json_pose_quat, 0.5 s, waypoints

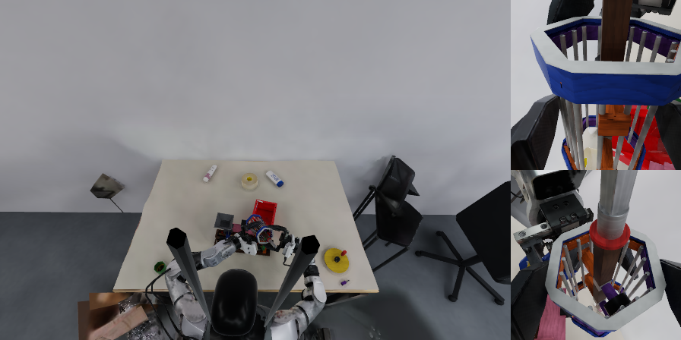R 308 -80 244, 15 96 23, 61 -27 74, 73. L 338 -52 228, 60 -79 -12, -44 -19 -88, 67. Camera -49 -47 1061, 65 3 -76, 6 -100 1
{"right": {"position": [0.308, -0.080, 0.244], "rotation": [0.212, -0.260, -0.564, -0.755], "gripper": 0.073}, "left": {"position": [0.338, -0.052, 0.228], "rotation": [0.053, -0.401, 0.633, -0.660], "gripper": 0.067}}

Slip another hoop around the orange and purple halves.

{"right": {"position": [0.311, -0.079, 0.240], "rotation": [0.213, -0.264, -0.566, -0.751], "gripper": 0.032}, "left": {"position": [0.336, -0.053, 0.229], "rotation": [0.053, -0.402, 0.633, -0.659], "gripper": 0.027}}
